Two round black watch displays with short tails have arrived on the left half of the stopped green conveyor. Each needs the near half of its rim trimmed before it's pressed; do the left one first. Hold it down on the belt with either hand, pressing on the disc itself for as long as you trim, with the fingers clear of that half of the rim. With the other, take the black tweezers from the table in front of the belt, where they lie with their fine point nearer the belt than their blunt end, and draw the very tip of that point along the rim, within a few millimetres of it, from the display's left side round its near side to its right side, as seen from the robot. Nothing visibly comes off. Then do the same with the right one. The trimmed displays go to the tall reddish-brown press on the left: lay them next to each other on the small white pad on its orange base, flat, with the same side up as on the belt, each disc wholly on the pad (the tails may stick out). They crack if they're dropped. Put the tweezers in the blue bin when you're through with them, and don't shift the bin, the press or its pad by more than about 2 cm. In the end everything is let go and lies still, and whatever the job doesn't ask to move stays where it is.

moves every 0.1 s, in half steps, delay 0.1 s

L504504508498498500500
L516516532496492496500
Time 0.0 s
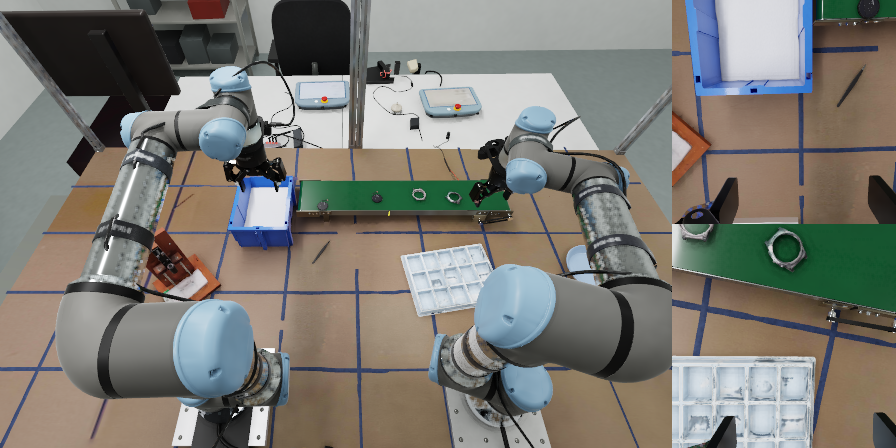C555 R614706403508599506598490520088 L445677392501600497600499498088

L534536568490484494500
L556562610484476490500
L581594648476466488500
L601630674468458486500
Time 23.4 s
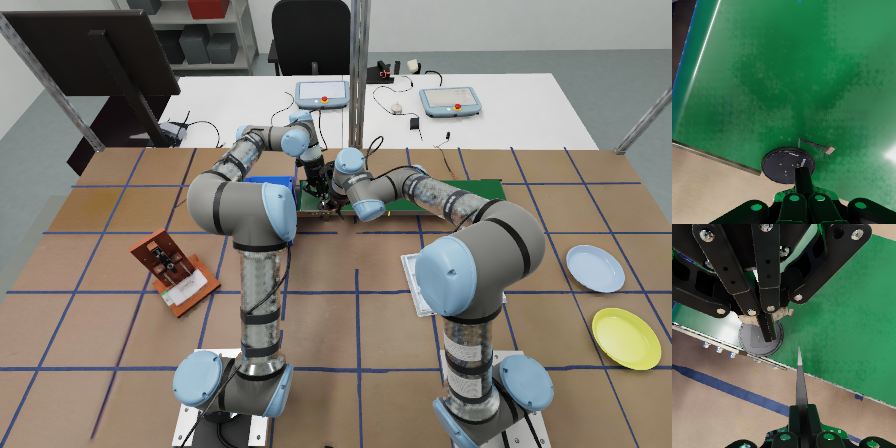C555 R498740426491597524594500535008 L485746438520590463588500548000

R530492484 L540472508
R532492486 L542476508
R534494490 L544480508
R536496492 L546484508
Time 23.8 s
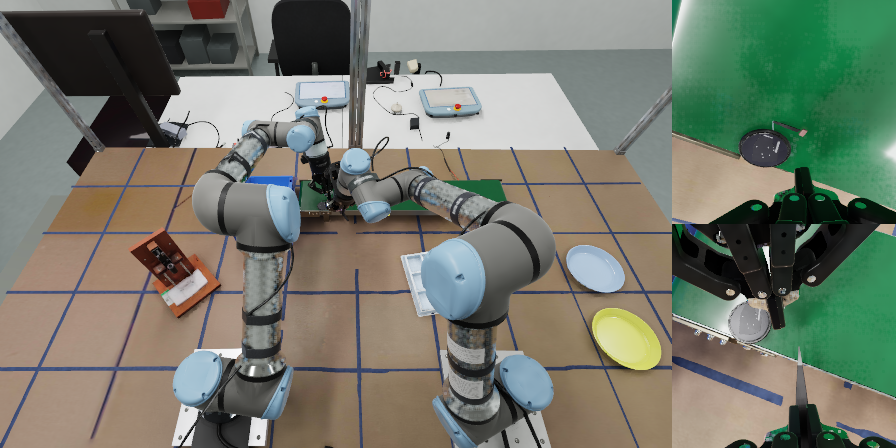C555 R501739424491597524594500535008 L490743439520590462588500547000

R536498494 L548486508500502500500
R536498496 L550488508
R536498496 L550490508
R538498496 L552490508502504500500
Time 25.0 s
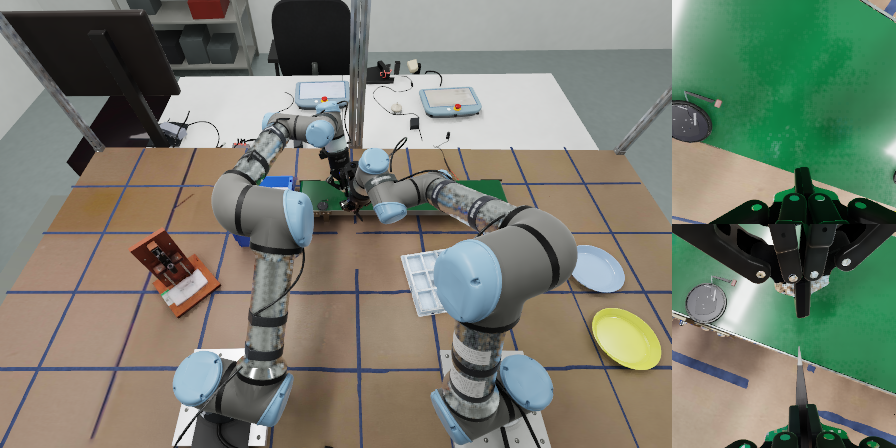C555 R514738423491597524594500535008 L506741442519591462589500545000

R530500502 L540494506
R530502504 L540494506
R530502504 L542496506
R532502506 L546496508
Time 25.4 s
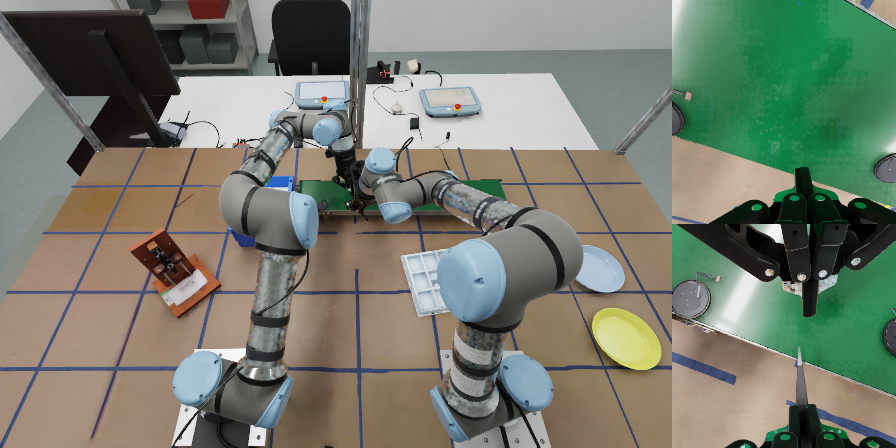C555 R518738423491597524594500535008 L511741442518591462590500544000

R534502506 L548496508
R534502508 L550496508500502500500
R534502508 L550496508
R534504508 L548498508
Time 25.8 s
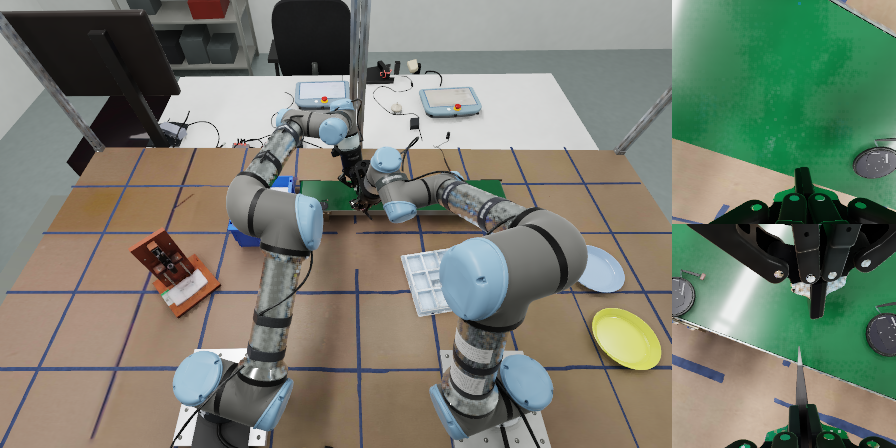C555 R522738424491597524594500535008 L517741443518591462590501543000

R530504506 L542498506
R526504508 L538498506500502498500
R522504510 L536498506
R518502512 L534498504
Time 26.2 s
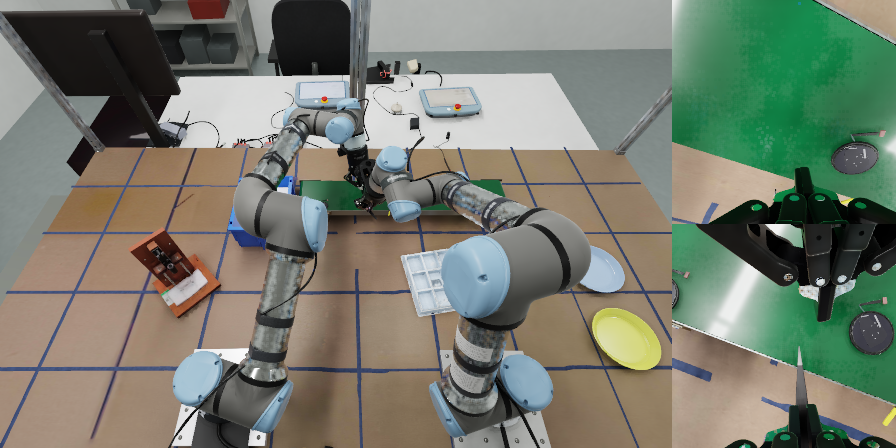C555 R525738425491597524594500535008 L522741444518591461590501543000

R516502514 L532498504
R514504512 L530500504500502500500
R512504514 L526500504
R512504512 L524500504
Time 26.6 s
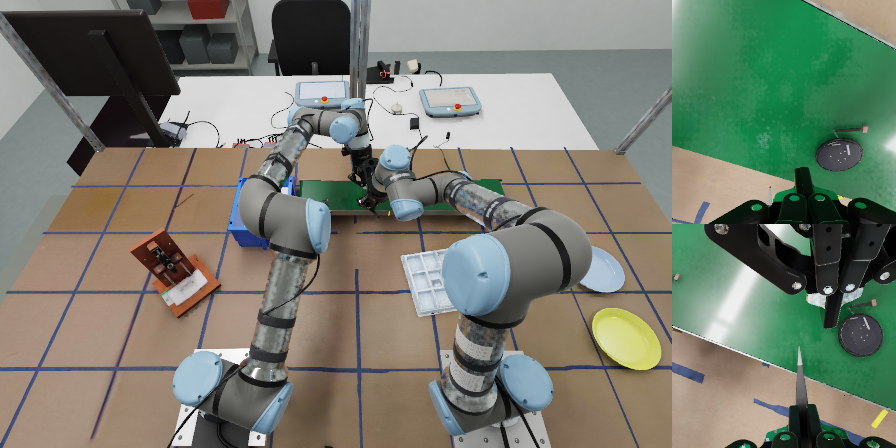C555 R527738426491597524594500535008 L525741444518590461591500542000

R510504512 L522498504
R510504510 L520498504
R508504510 L518498502
R508504508 L518498502
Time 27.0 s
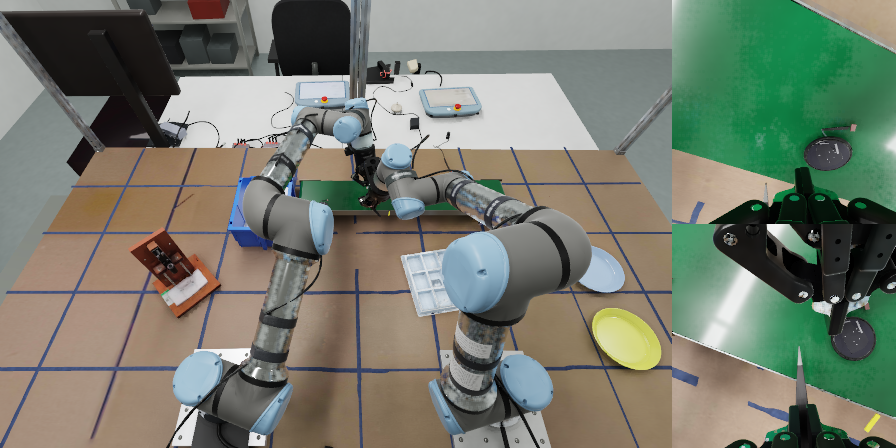C555 R529738427491597524594500535008 L528741445517590461591500542000

R506504508 L516498502
R506504506 L514498502502502500500
R506504506 L514498502
R506504506 L512498502
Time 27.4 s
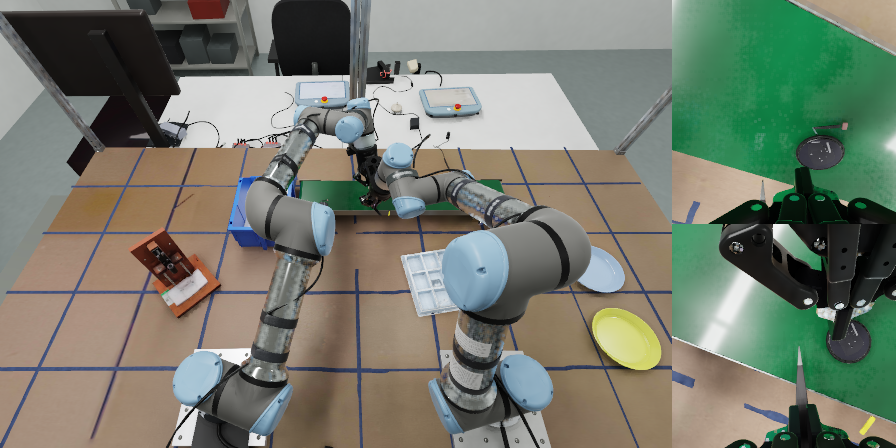C555 R529738428491597524594500535008 L529742445517590461591500542000

R504504504 L512498502
R504504504 L510498502
R504504504 L510498502
R504504504 L510496502
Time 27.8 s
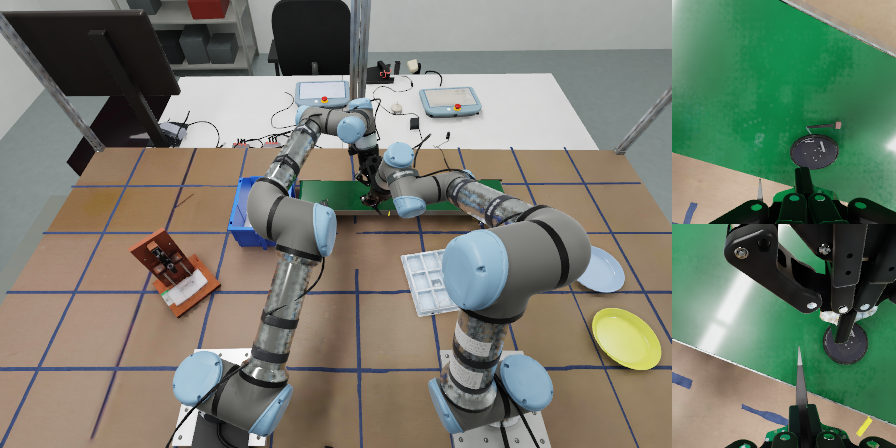C555 R530739429491597524594500535008 L531742445517591461591500541000

R504504504 L510496502
R504504504 L510496502
R504504504 L510498500
R504502504 L510498500
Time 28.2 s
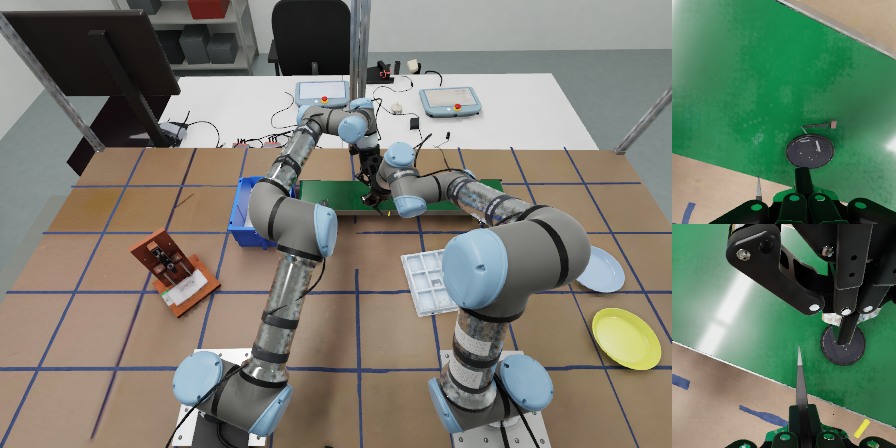C555 R531739429491597524594500535008 L532742445517591461591500541000

R504502504 L510498500
L508498500
L506496500
L504496500
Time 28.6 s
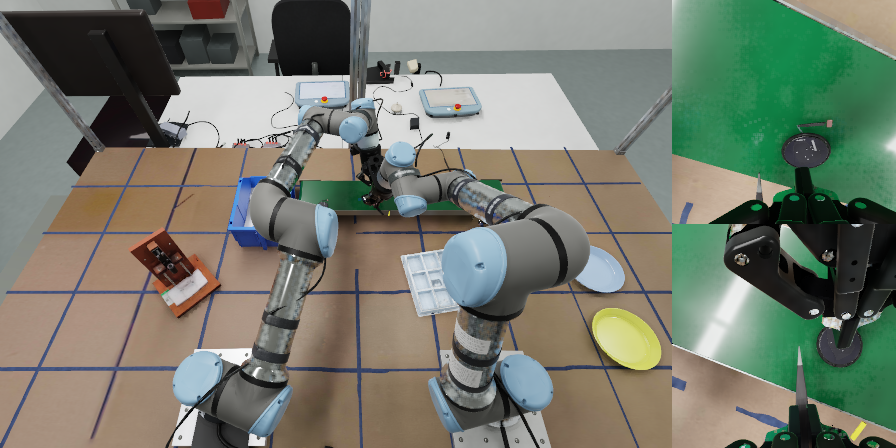C555 R531739430491597524593500536008 L532742445517591461591500541000

L504496500
L502496500
L502498500
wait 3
R500500504 L504510502
R502504510 L506520502
R504506516 L506530504
R504510520 L506538502
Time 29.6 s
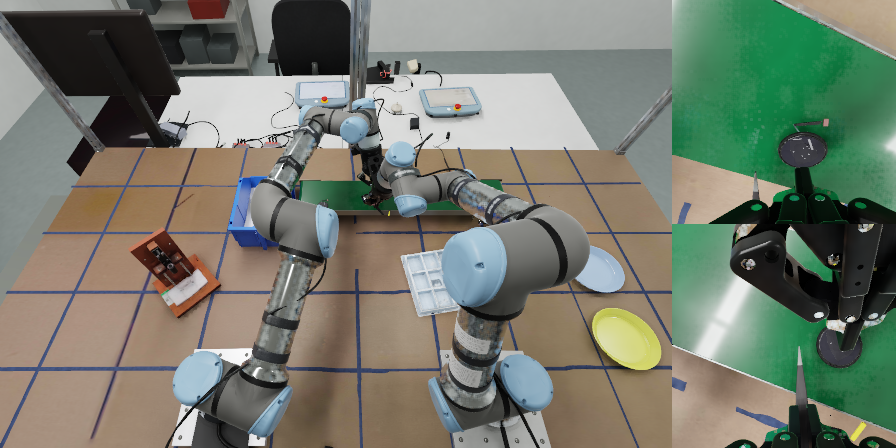C555 R531739430491597524594500535008 L533742446517591462591500541000

R506512522 L504538502
R508512522 L504536500
R510514522 L502528500
R512514520 L502524500
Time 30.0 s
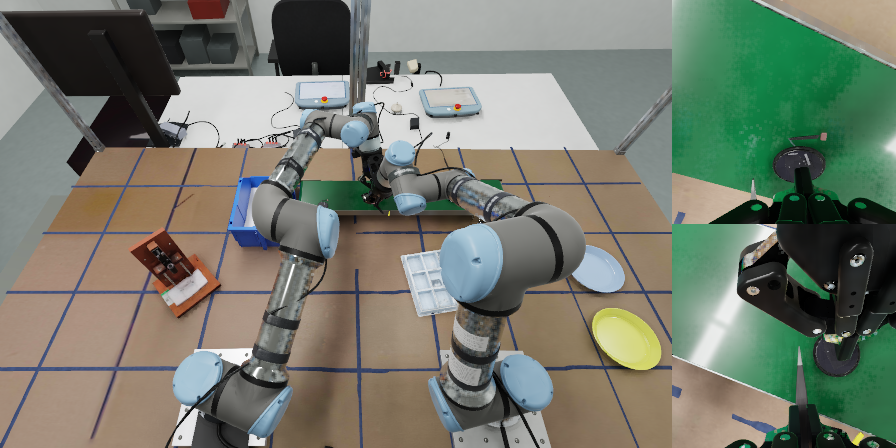C555 R532740432491597524593500536008 L534746446517591462591500541000

R512516518 L500520498
R512516516 L500518498
R512514514 L500514498
R512512510 L500510498
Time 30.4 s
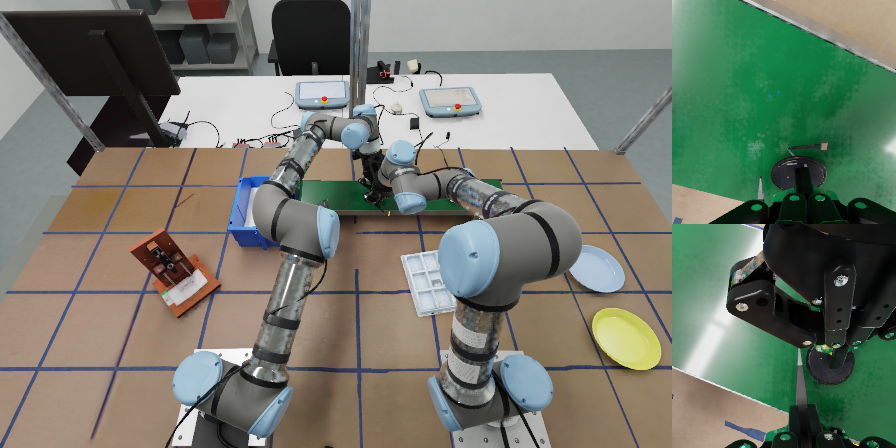C555 R533742434491597524593500536008 L534748446517591462591500541000

R510510502 L500508498
R506508494 L500508498
R506508486 L500508498
R506508480 L500508498
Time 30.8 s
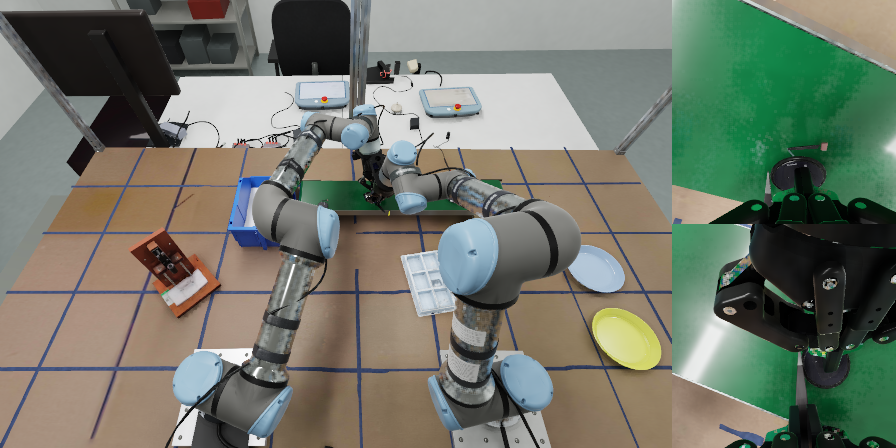C555 R533743435491597524593500536008 L534748446517591462591500541000

R508504478 L500508498
R508502478 L500508498
R512500478 L500508498
R514500478 L500508498
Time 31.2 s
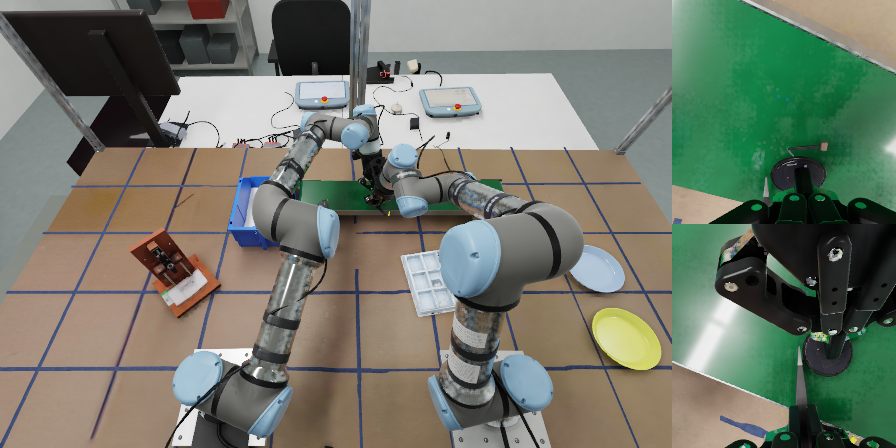C555 R534744432491597524593500536008 L534748446517591462591500541000

R516500480 L500508498
R518500482 L500508498
R520500486 L500508498
R522500488 L500508498
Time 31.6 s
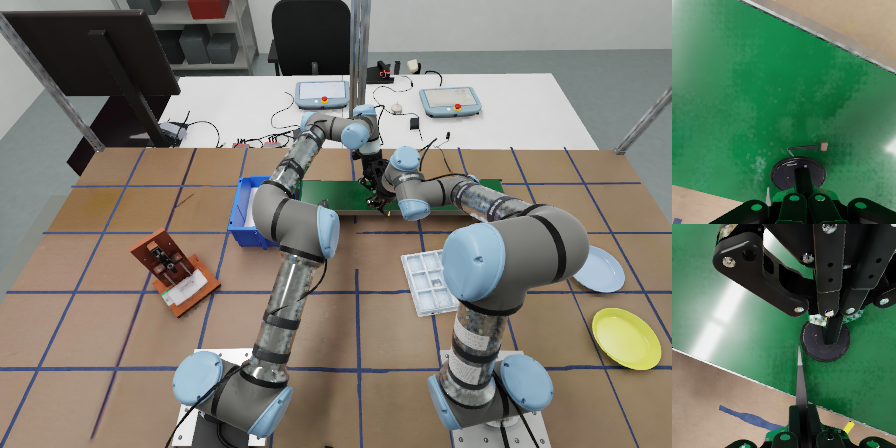C555 R535744430491597524593500536008 L534748446517591462591500541000

R524500490 L500508498
R524500492 L500508498
R526500496 L498508498
R526500498 L500508498
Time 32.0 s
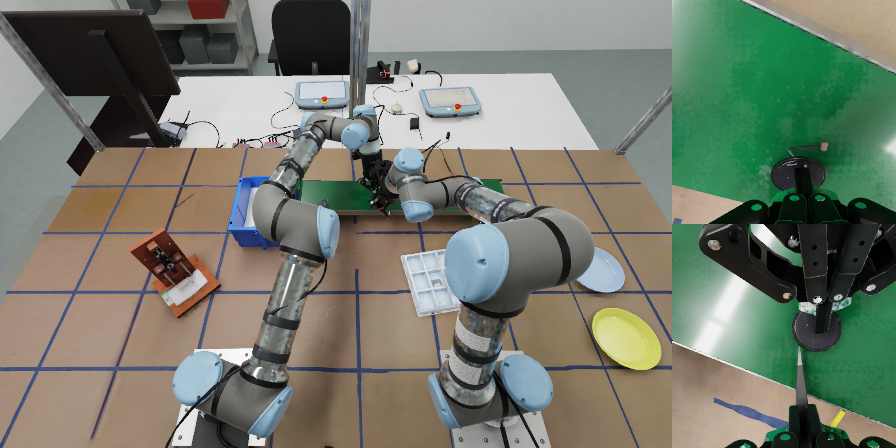C555 R538744429491597524593500536008 L534748446517591462591500541000

R526500502 L500508498
R526500504 L500508498
R524502506 L500508498
R524502508 L498508498
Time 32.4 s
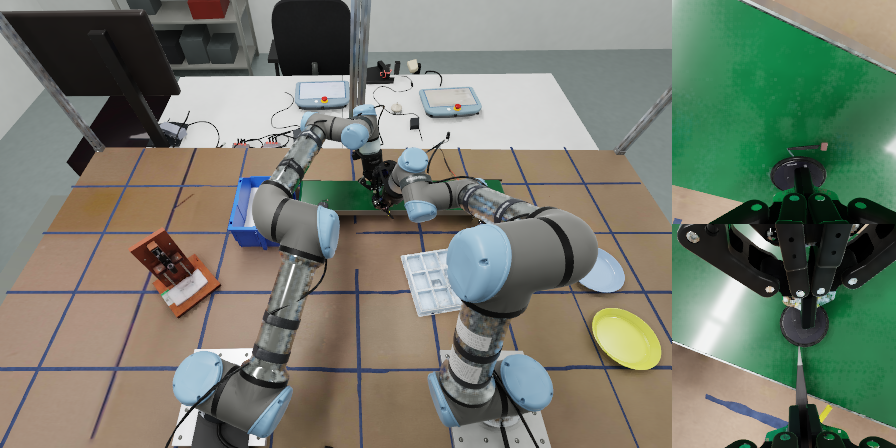C555 R541744429491597524593500536008 L534748446517591462591500541000

R518502508 L498508498
R516500510 L498508498
R514500510 L500508498
R514500512 L500508498
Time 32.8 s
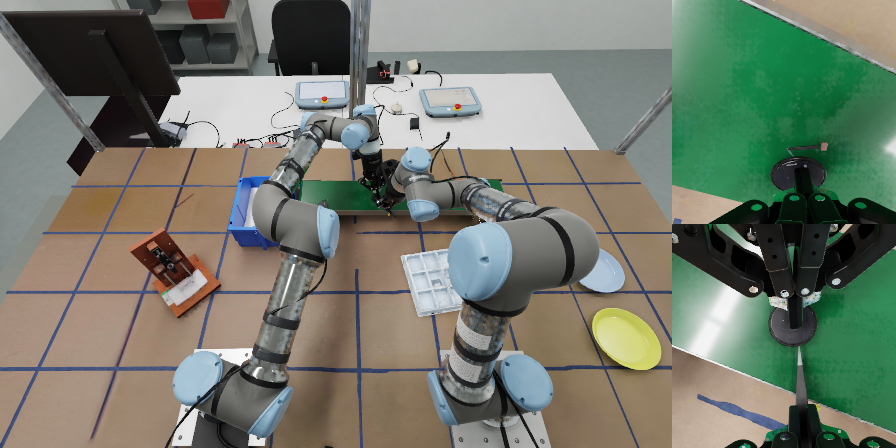C555 R543744430491597524593500536008 L534748446517591462591500541000

R512502512 L500508498
R510502512 L500508498
R510502512 L498508498
R508502512 L498508498
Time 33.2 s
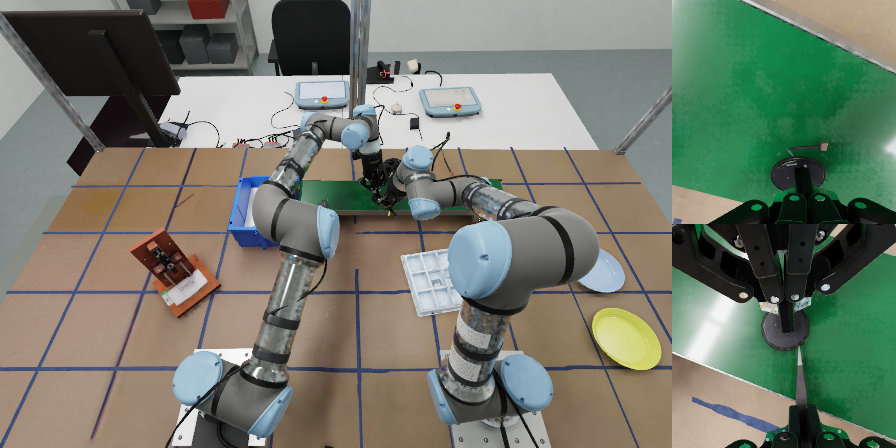C555 R544743431491597524593500536008 L534748446517591462591500541000

R508502512 L498508498
R506504510 L498508498
R506504510 L498508498
R504504510 L500508498
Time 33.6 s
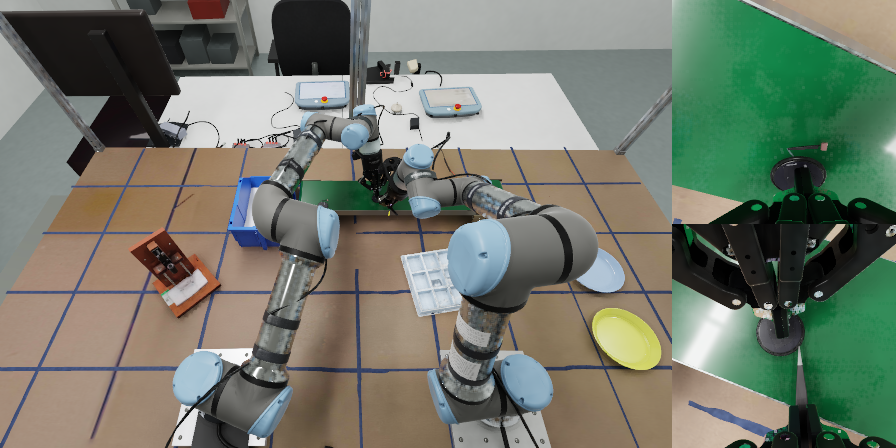C555 R544743432491597524593500536008 L534748446517591462591500541000

R504502510 L500508498
R504502508 L500508498
R504502508 L498508498
R504502508 L498508498
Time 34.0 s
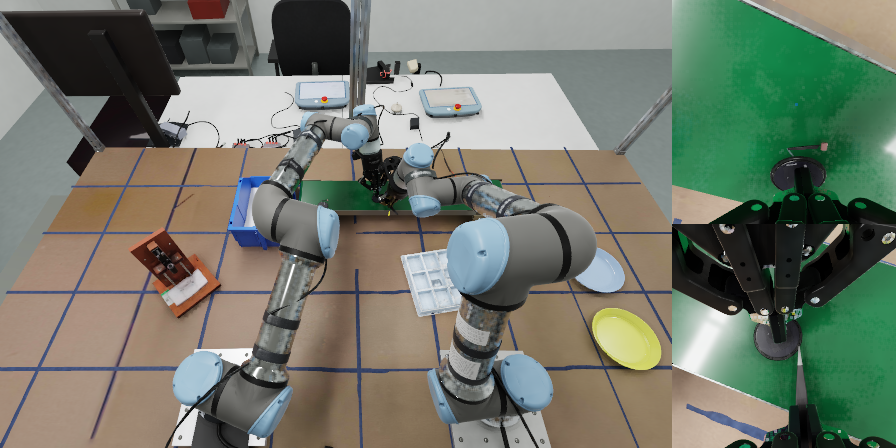C555 R545743433491597524593500536008 L534748446517591462591500541000

R504502508 L498508498
R502502508 L498508498
R502502508 L500508498
R502502508 L500508498
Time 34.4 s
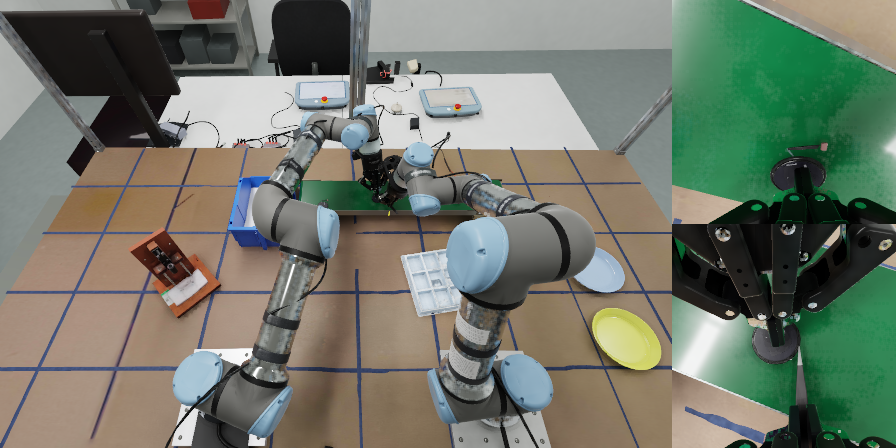C555 R545743434491597524593500536008 L534748446517591462591500541000

R502504506 L498508498
R502504504 L498508498
R502504504 L498508498
R502502502 L498508498
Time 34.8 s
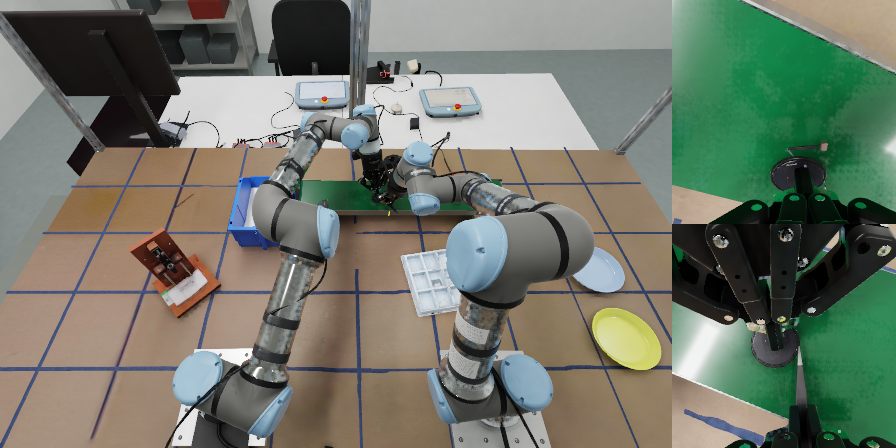C555 R545744435491597524593500536008 L534748446517591462591500541000

R502502502 L498508498
L498508498
L498508498
L498508498
L498508498
L498508498
L498508498
L498508498
L498508498
R502494494 L498502498
R506490488 L498498498
R510484480 L498490498498502500540
R512478474 L498484498498502500540
R512476472 L500484496500502500540
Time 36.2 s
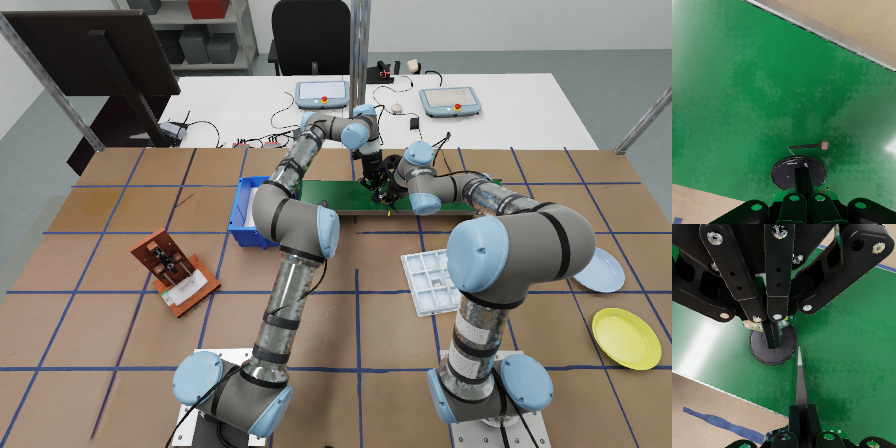C555 R545743434491597524593500536008 L534748446517591462591500541000

R512474470 L500484496504500502540
R512474472 L502488492506500502540
R512474472 L502488492506500504531
R512474472 L502486490508500504517
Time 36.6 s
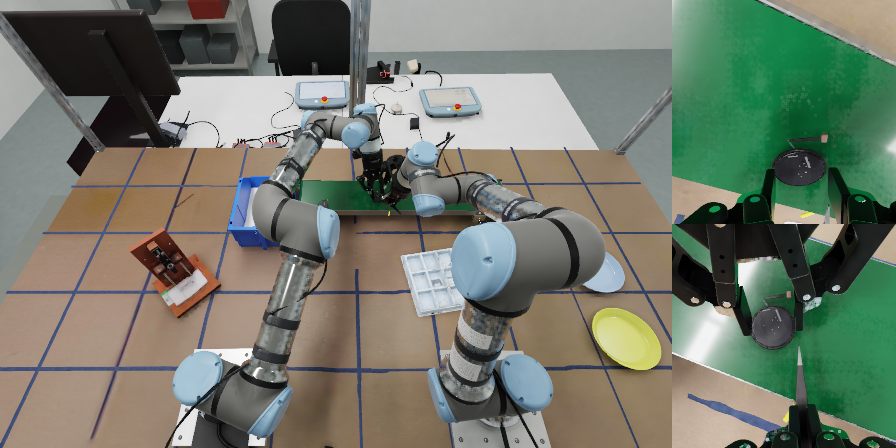C555 R547740431491597524593500536008 L534747445517591462591500540040

R512474474 L502488490508500504516
R510480478 L500490492506500502511
R508482480 L500496494
R508482482 L500504496
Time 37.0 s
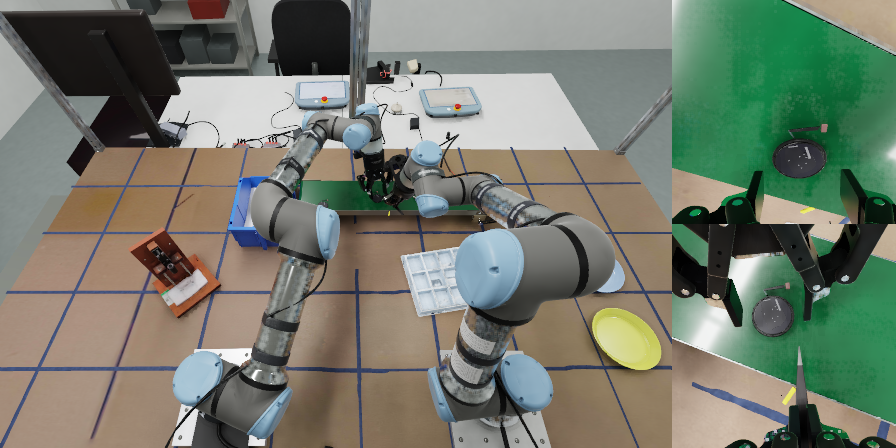C555 R548737428491597524593500536008 L535746444515592465591500540056

R506484482 L500508498
R506484482 L498510498
R506484484 L498510500
R506484484 L498510500
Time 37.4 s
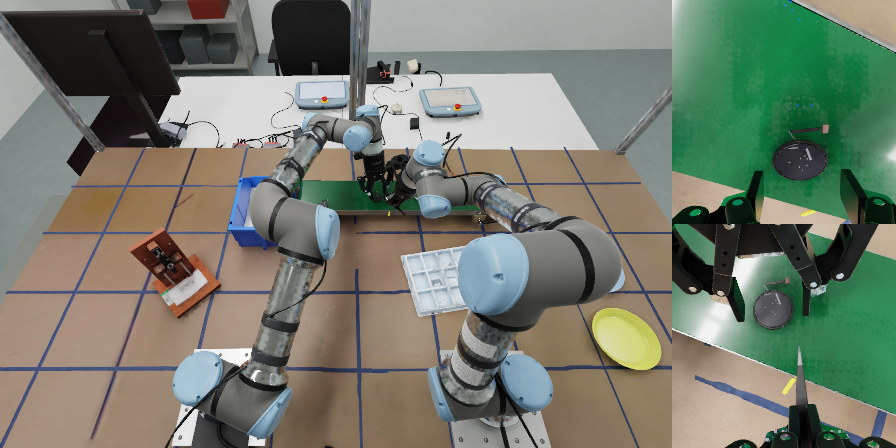C555 R549735426491597524593500536008 L535747444515593465591500540056

R506486486 L498508500
R506488486 L498506500
R504488488 L498506500
R504490488 L498504500
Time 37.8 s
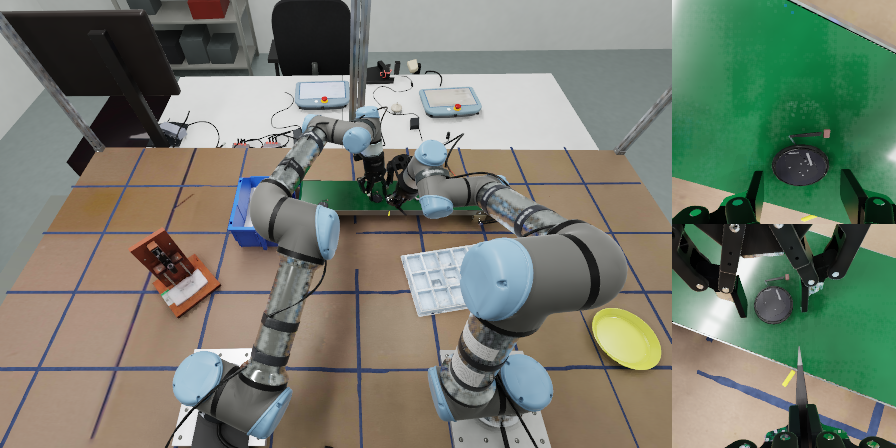C555 R550733424491597524593500536008 L535748444515593465591500540056

R504490490
R504490490 L498502500
R504492492 L498502500
R504492492
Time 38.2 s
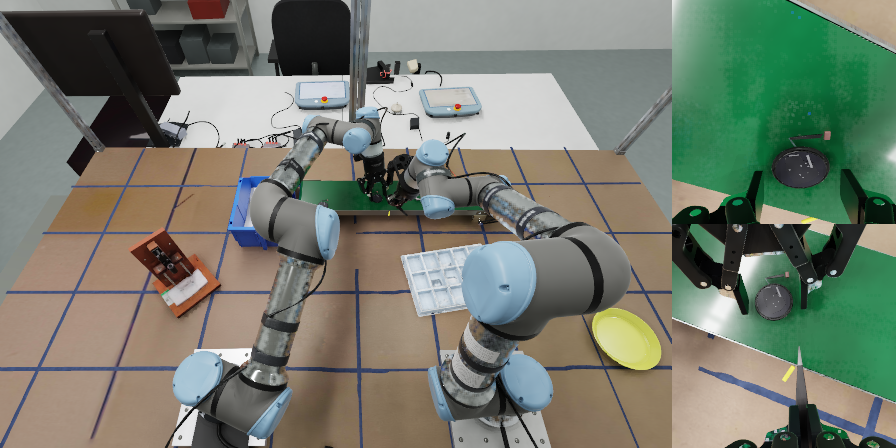C555 R550732423491597524593500536008 L535748444515593465591500540056

R502494494 L498502500
R502494494
R502494494
R502494492
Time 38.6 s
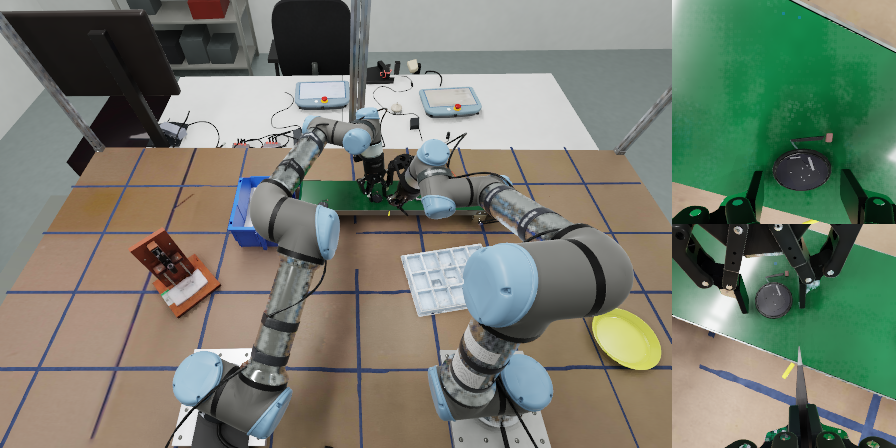C555 R550732423491597524593500536008 L535749444515593465591500540056

R502494492 L500500500
R502494492
R502494492
R504494492 L502502500
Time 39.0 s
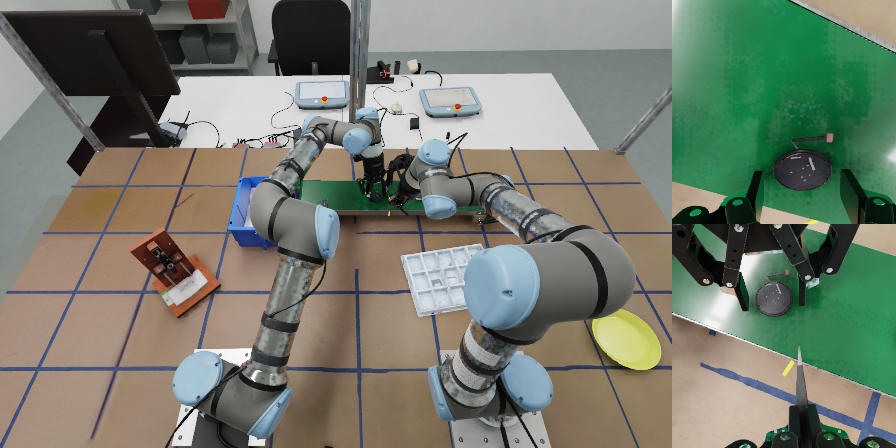C555 R550731422491597524593500536008 L534749444515593466591500540056

R504494492
R502494494
R502496496
R500498496
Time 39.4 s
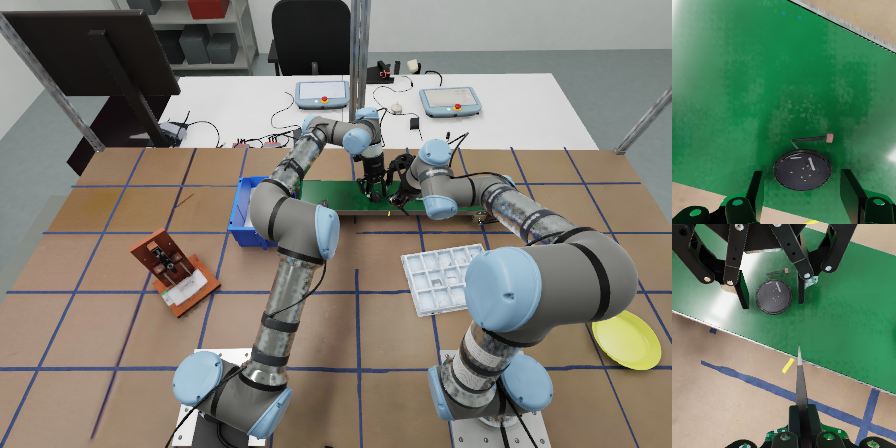C555 R551730421491597524593500536008 L534749444515593466591500540056

R500498498
hold
hold
L500504500
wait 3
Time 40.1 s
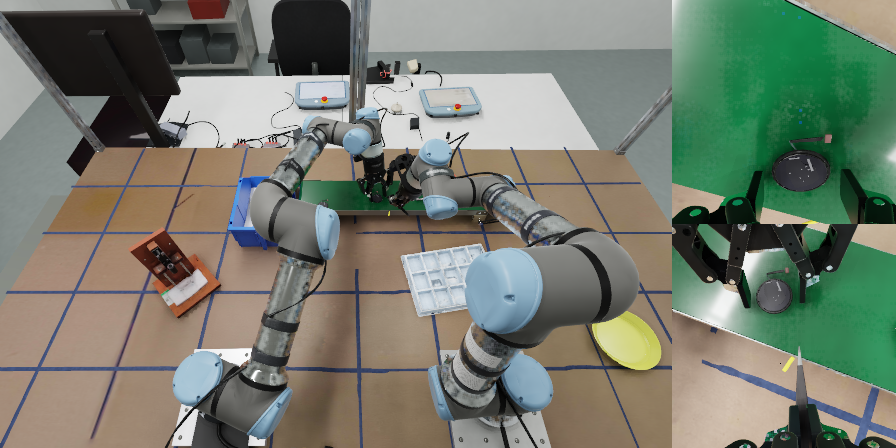C555 R551730421491597524593500536008 L535749444515593466591500540056

hold
hold
L498500500500500500460
L498502500500500500460
L498502500500500500460
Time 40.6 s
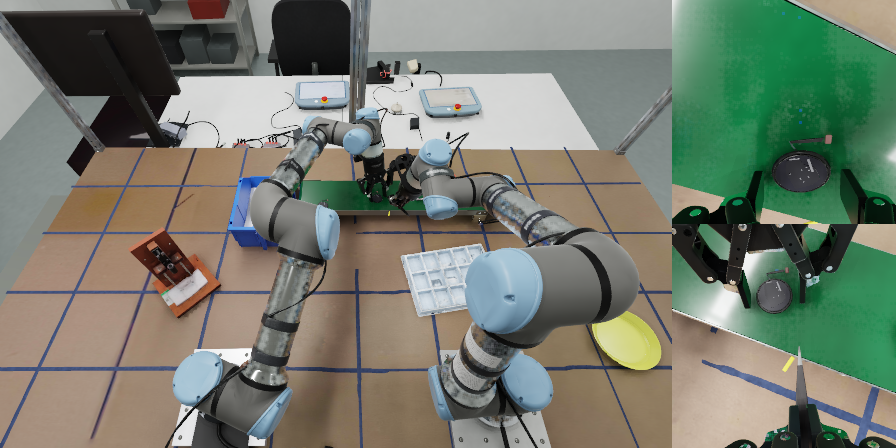C555 R551730421491597524593500536008 L535749444515593466591500540056

hold
L500500500500500500460
L500500500500500500460
L500498500500500500460
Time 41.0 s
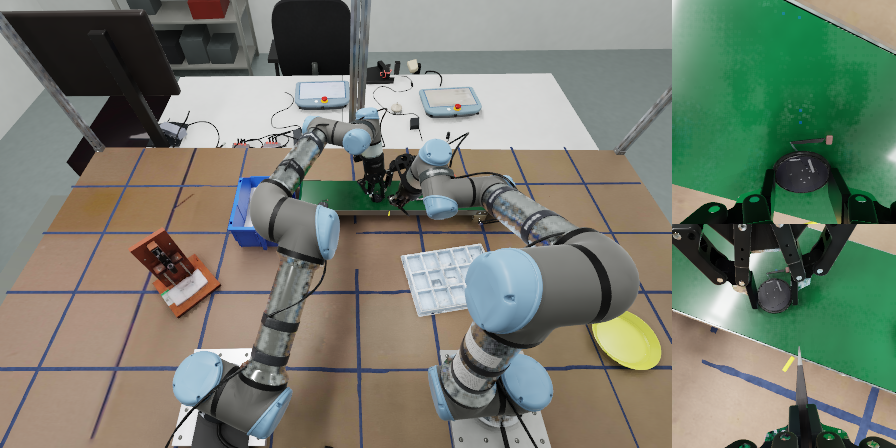C555 R551730421491597524593500536008 L535749444515593466591500540040

L500496500500500500460
L500490500
L498482498
L498472498
L498460498
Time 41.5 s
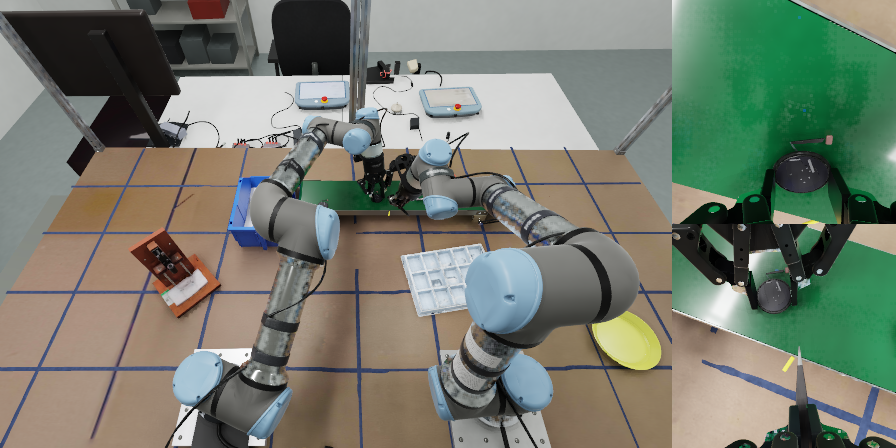C555 R551730421491597524593500536008 L535749444515592465591500540040

L498450498
L498450498
L496450494
L494448494
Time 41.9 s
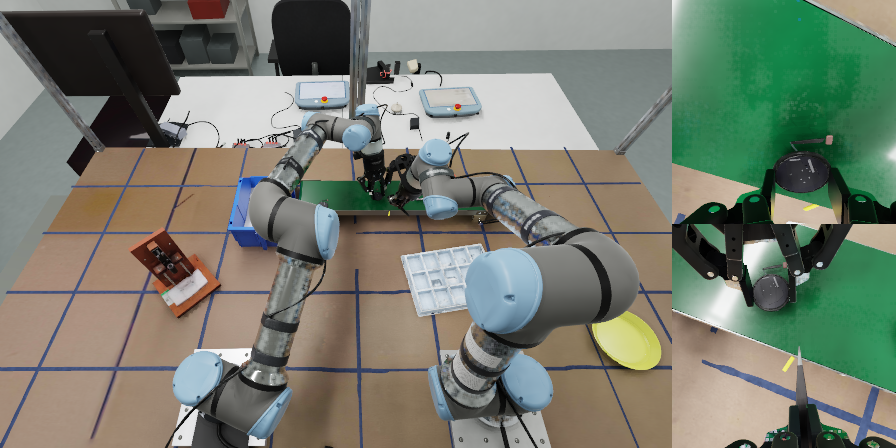C555 R551730421491597524593500535008 L534745443515592465591500540040

L494448492
L494450492
L492450490
L492450490
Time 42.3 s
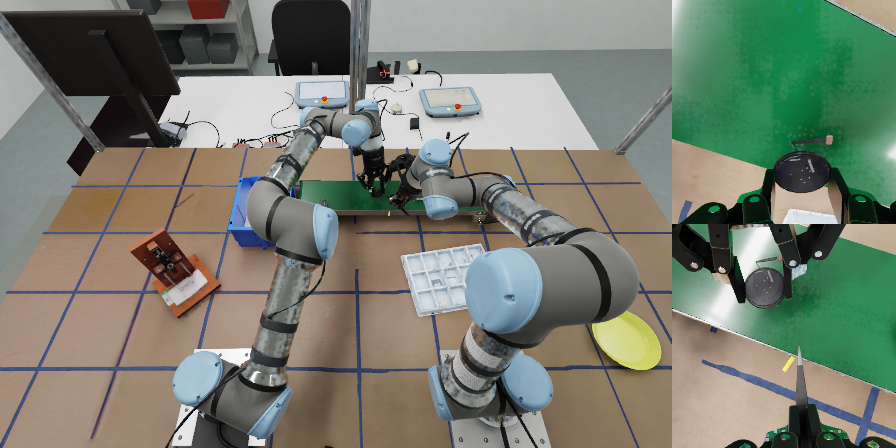C555 R551730421491597524593500535008 L534740442515592465591500541040

L490448488
L490454488
L490454486
L488454484
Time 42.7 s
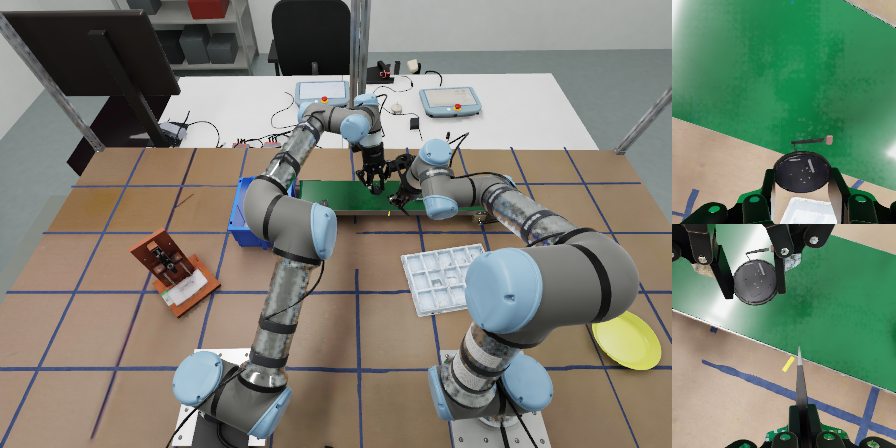C555 R551730421491597524593500535008 L533734441515593465591500541040

L488452482
L488456484
L490466488
L494476492
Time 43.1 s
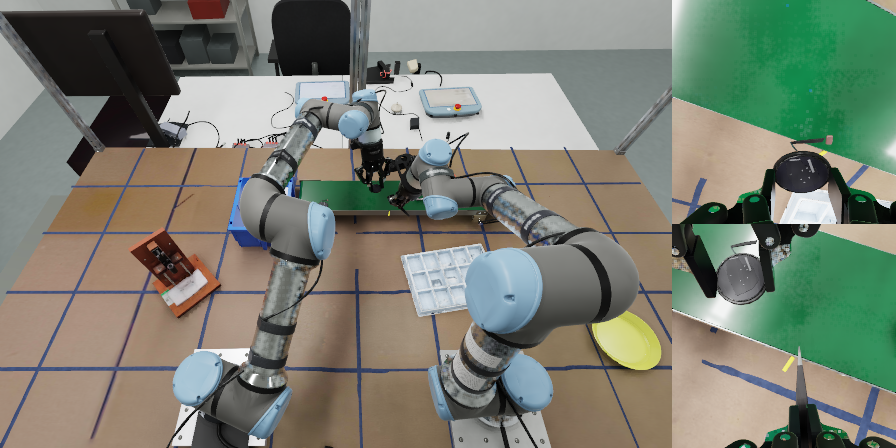C555 R551730421491597524593500535008 L531729439515593465591500541040

L496484496
L498490498
L498492498
L500494498
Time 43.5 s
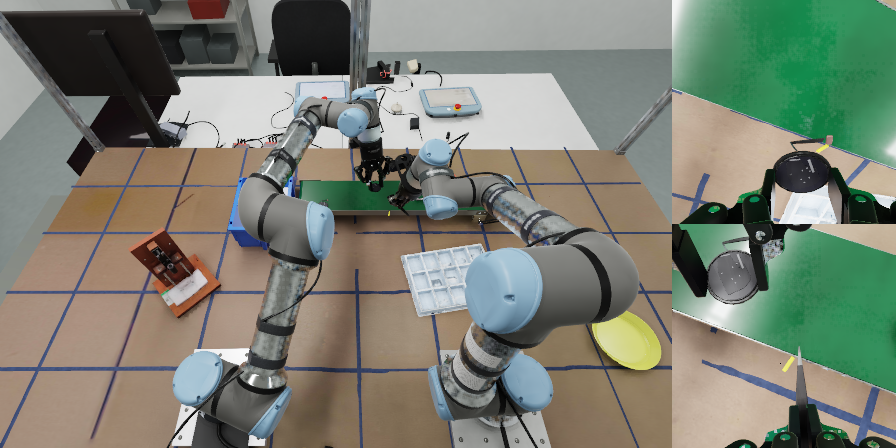C555 R551730421491597524593500535008 L531727439515593465591500541040

L500494498
hold
hold
hold
